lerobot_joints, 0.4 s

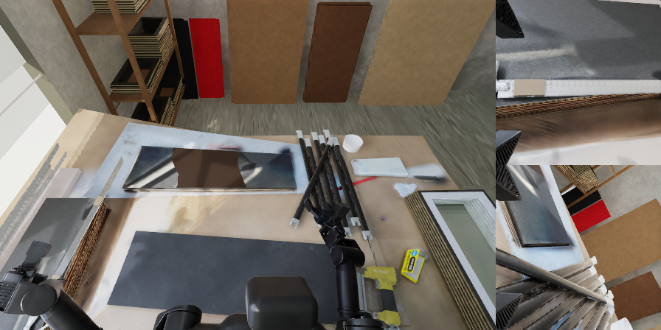R joints -14 -12 -4 -97 -39 33 -2, 655 -246 120, 95 18 -27, 5 -90 -43, 103. L joints 5 46 68 -91 -58 32 -99, 190 816 217, 33 34 -88, -5 -93 -37, 103. Camera -45 55 1185, 65 3 -76, 5 -100 0
{"right_j1.pos": -13.7, "right_j2.pos": -11.8, "right_j3.pos": -3.5, "right_j4.pos": -97.0, "right_j5.pos": -39.3, "right_j6.pos": 32.7, "right_j7.pos": -2.0, "right_grip.pos": 100, "left_j1.pos": 5.1, "left_j2.pos": 45.9, "left_j3.pos": 67.8, "left_j4.pos": -90.9, "left_j5.pos": -58.3, "left_j6.pos": 32.5, "left_j7.pos": -99.0, "left_grip.pos": 100}

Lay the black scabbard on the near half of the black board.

{"right_j1.pos": -29.0, "right_j2.pos": -12.5, "right_j3.pos": 12.9, "right_j4.pos": -84.0, "right_j5.pos": -48.6, "right_j6.pos": 30.7, "right_j7.pos": -23.7, "right_grip.pos": 100, "left_j1.pos": 5.1, "left_j2.pos": 45.9, "left_j3.pos": 67.8, "left_j4.pos": -90.9, "left_j5.pos": -58.3, "left_j6.pos": 32.5, "left_j7.pos": -99.0, "left_grip.pos": 100}
